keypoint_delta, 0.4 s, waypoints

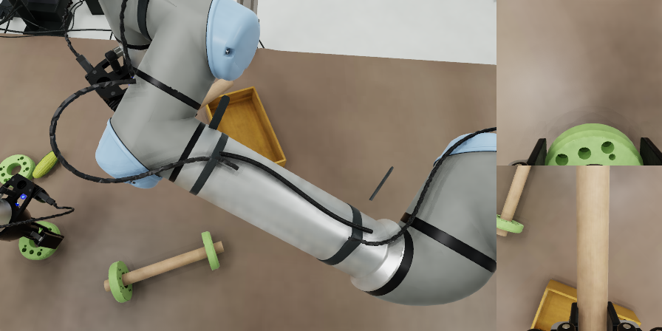R -119 525 319, 0 100 0, -67 0 74, 27. L -458 799 158, 5 100 7, 87 -1 -49, 85. Camera 834, 4 92 39, 100 -4 0

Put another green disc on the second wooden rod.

R500500500487500514512500486 L529440476540467577587475567
